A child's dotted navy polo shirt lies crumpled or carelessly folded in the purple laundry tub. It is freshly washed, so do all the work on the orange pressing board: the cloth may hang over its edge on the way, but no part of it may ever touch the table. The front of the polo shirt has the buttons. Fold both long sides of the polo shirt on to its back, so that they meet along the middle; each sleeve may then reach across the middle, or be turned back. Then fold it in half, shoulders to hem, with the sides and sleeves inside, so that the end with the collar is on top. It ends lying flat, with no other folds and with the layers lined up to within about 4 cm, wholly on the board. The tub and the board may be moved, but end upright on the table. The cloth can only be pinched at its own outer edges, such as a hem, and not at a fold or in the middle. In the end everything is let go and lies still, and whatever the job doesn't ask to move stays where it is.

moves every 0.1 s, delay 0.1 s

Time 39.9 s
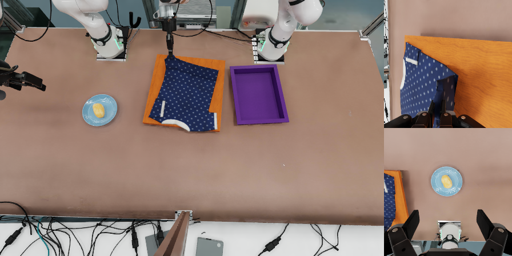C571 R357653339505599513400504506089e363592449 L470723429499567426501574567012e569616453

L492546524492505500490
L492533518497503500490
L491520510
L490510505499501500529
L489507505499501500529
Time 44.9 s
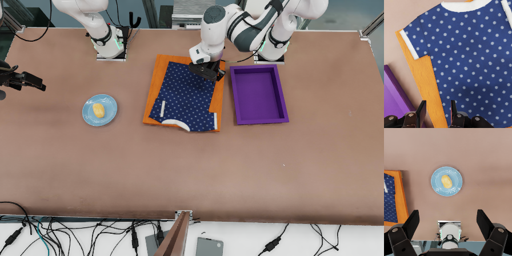C571 R357653339505599513400504506089e363592449 L521705379503600495413505548040e608594449

L509491496505498502500
L508492496505498503500
L508492495504498503500
L507493496504498503500
L505494498503499502500
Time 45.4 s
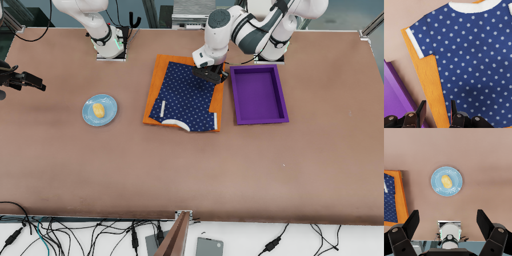C571 R357653339505599513400504506089e363592449 L524704376502600498411503545040e609594449

L503494501503500502500
L501495502502501502500
L501495502502501502500
L501495502502501502500
L502495502
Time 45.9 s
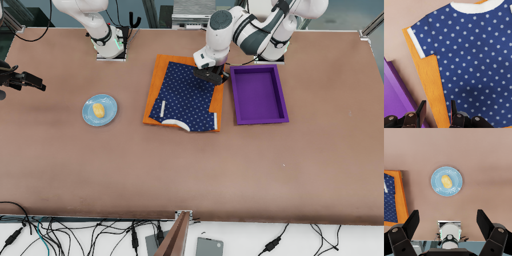C571 R357653339505599513400504506089e363592449 L524704376501600499411501545040e609594449

L503496501
L503496501
L502497501
L501499502
hold
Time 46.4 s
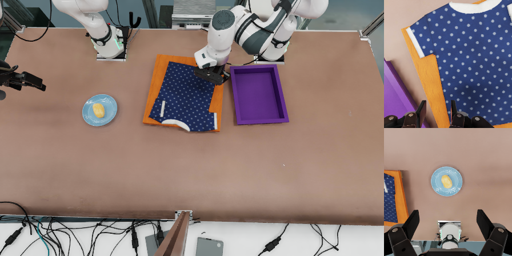C571 R357653339505599513400504506089e363592449 L524702376500600500411500545040e609594449

L501502502
L501502502
L501502502
L500502501
hold
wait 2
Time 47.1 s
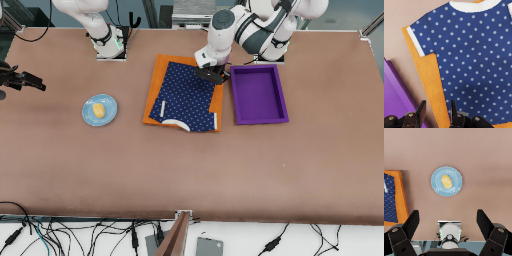C571 R357653339505599513400504506089e363592449 L524703377500600500411500546040e609594448

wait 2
L498514494500497500500
L497528488500494500500
L495538484500492500500
L493548480500491500500
L492554476500491499500
L491554475500491499500
L491554474500491498500
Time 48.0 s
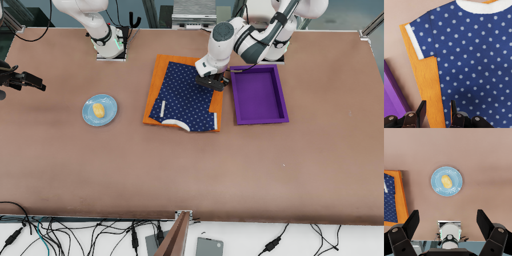C571 R357653339505599513400504506089e363592449 L524716373499600501407499537040e607596442

L490552473500491498500
L488548474499491498500
L488537478499493499500
L488534482499496499500
L490530486499497498500
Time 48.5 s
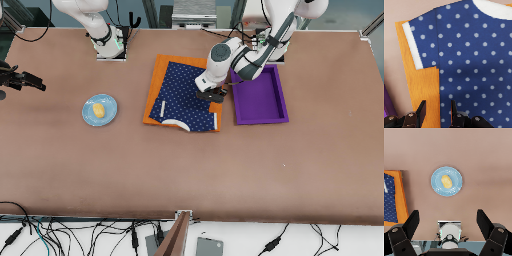C571 R357653339505599513400504506089e363592449 L523730368498600502404498529040e603602432

L491528488498498498500
L491527489498498498500
L491524489498498498500
L492522490498499498500
L493521490
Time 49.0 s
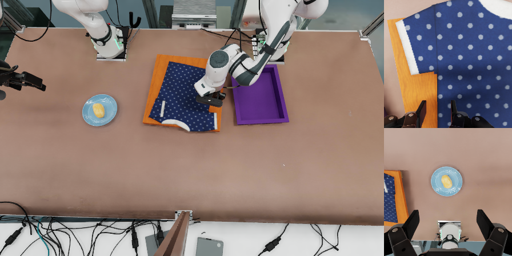C571 R357653339505599513400504506089e363592449 L523736367498600501404498527040e601604429

L493521490
L494521491
L494521491
L494519491
L493516492
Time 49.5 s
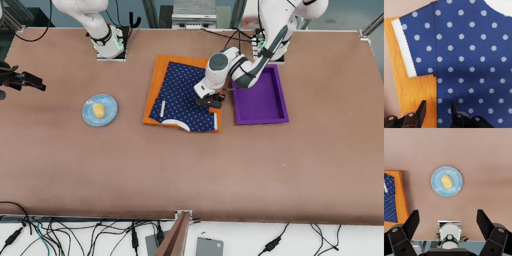C571 R357653339505599513400504506089e363592449 L523739367498600501404498527040e600605427

L493513492
L493512492
L494511491
L494511491
L494511492
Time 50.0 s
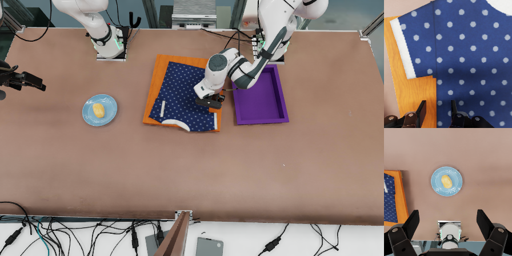C571 R357653339505599513400504506089e363592449 L522740366499600500404499527040e599607426

L495509495
L497505497
L499501498
L501498499
L502496500
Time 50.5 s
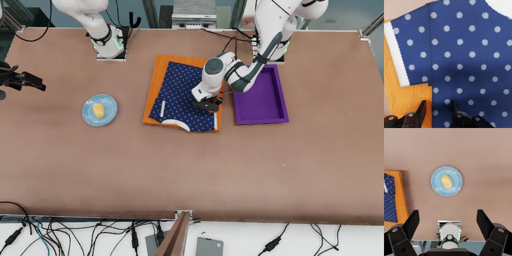C571 R357653339505599513400504506089e363592449 L521743364500600500404500527040e597609424

L502497501
L502497502
L502498502
L502498502
L502498502
L502498502
L502498502
L502498502
L502498502
L502498502
L502498502
L502498502
L502499502
L502499502
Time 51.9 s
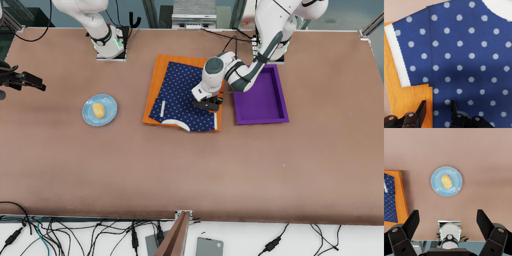C571 R357653339505599513400504506089e363592449 L521743364500600500404500527040e598608424

L501500502
hold
L500505501
L500509500
L499509500501500500460
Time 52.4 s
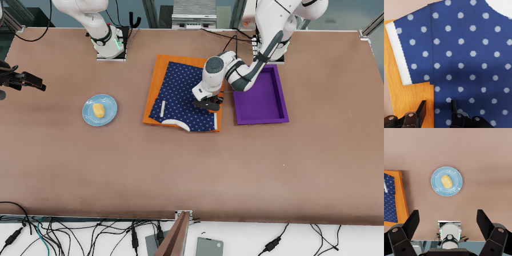C571 R357653339505599513400504506089e363592449 L522743365500600500404500527040e598608425

L498508499500500500460
L497507497500500500462
L497506497500499501478
L494507498500499501488
L494507498500500501488
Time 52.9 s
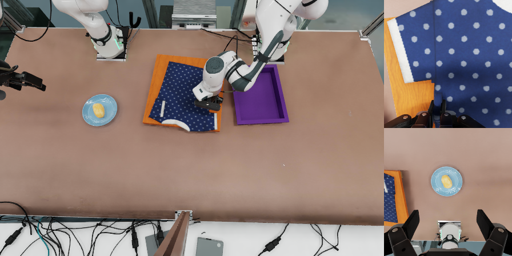C571 R357653339505599513400504506089e363592449 L523743365501600500404501527012e598608425

L494507498500500501488
L495506498
L495506498
L495506498
L496506498
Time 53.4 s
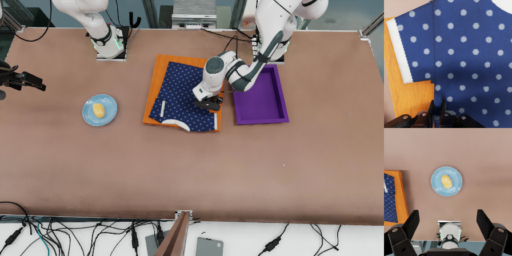C571 R357653339505599513400504506089e363592449 L522743365501600500404501527012e598608425

L497506498
L497506499
L495496499500500499490
L494486499500500497490
L491478500499500495490
L490470501499500493490
L488465501498500492490
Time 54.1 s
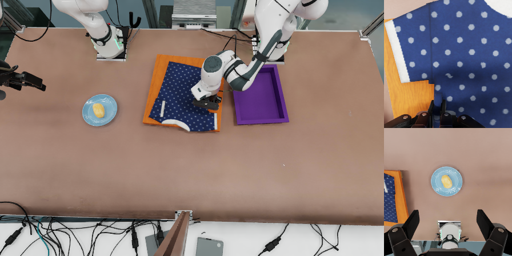C571 R357653339505599513400504506089e363592449 L520741366503600499404503527012e597608426

L487463502498500491490
L486462502497500489490
L484463503497500488490
L481464504497500487490
L477467504497500486490
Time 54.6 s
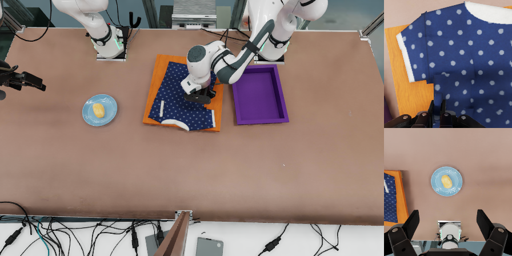C571 R357653339505599513400504506089e363592449 L513730368515599496405516527012e593609428

L483478500498500490490
L489489496499499494490
L496497493500499497490
L503499492
L504497493
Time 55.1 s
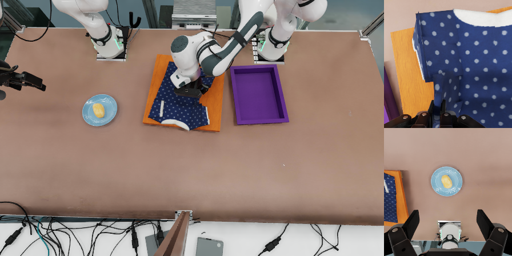C571 R357653339505599513400504506089e363592449 L509726369522597493406523526012e588610429

L503494495
L501493497
L500495499
L500498500
hold
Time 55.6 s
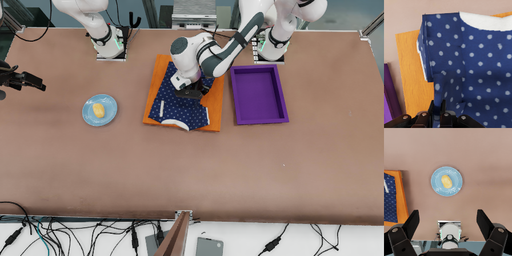C571 R357653339505599513400504506089e363592449 L509724368523597494406524525012e588611428

hold
hold
hold
hold
hold
L489495503499500495490
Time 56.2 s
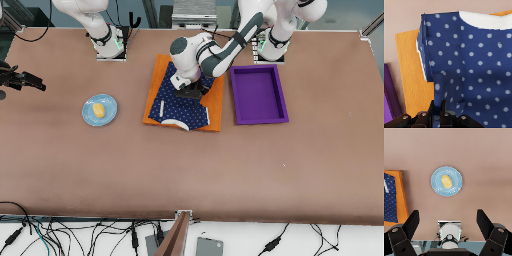C571 R357653339505599513400504506089e363592449 L509724368523597494406524526012e586612428

L477491506497500490490
L464491509496500486490
L453494511495499484490
L450509510491497485490
L451522507488496487490
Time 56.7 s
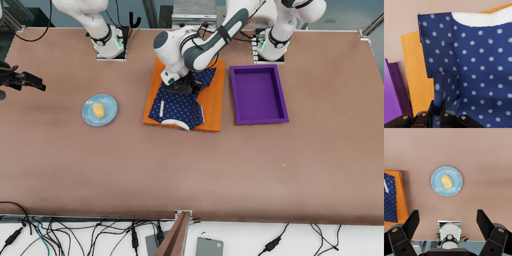C571 R357653339505599513400504506089e363592449 L500720372539591488413541527012e576621429

L460534503487496490490
L470538500488495492490
L483536496490495495490
L492531493491495497490
L497519492494496499490
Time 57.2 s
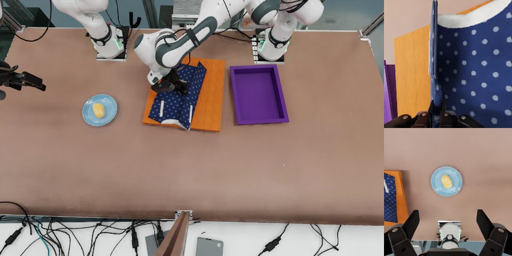C571 R357653339505599513400504506089e363592449 L491733374551583476419555519012e562637432

L498509495497496501490
L497508498499497503528
L497508499500497503528
L497508500500497502528
L497508500500497502518
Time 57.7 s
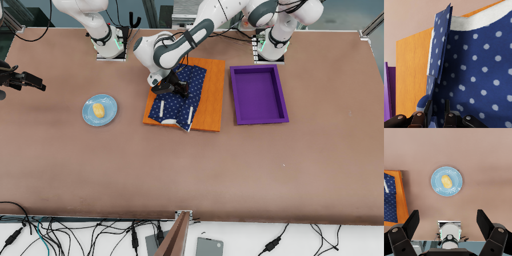C571 R357653339505599513400504506089e363592449 L491734373552581474419557516035e560641432

L497505500500498502500
L497502500
L498499500
L499498501
L499498502
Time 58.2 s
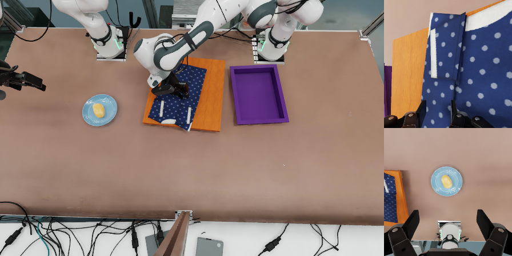C571 R357653339505599513400504506089e363592449 L490735372551582474418556514040e559642432

L500499503
L500500503
L501500503
L496483505503499508500
L492465506504498516500
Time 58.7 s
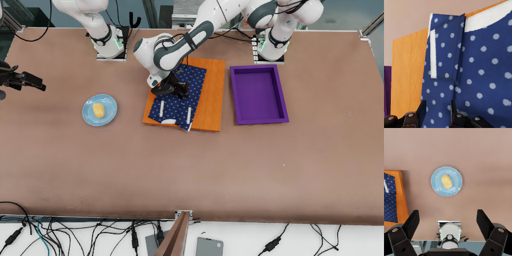C571 R357653339505599513400504506089e363592449 L489735373550583475417554515040e561639431

L486453503505498522500
L488445501505498524500
L485455495505498523500
L480470491506498522500
L485488493505499515500
